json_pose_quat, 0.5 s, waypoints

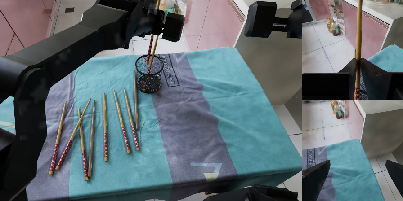R 329 -350 287, 72 -26 -64, -33 -94 2, 86. L 499 -106 228, 73 -49 -47, -56 -83 0, 5. Camera 14 8 550, 56 -13 -82, -20 -98 1
{"right": {"position": [0.329, -0.350, 0.287], "rotation": [0.077, 0.895, -0.148, 0.414], "gripper": 0.086}, "left": {"position": [0.499, -0.106, 0.228], "rotation": [0.150, 0.820, -0.251, 0.492], "gripper": 0.005}}

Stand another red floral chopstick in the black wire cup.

{"right": {"rotation": [0.078, 0.895, -0.149, 0.414]}, "left": {"position": [0.489, -0.100, 0.152], "rotation": [0.152, 0.820, -0.252, 0.492], "gripper": 0.000}}
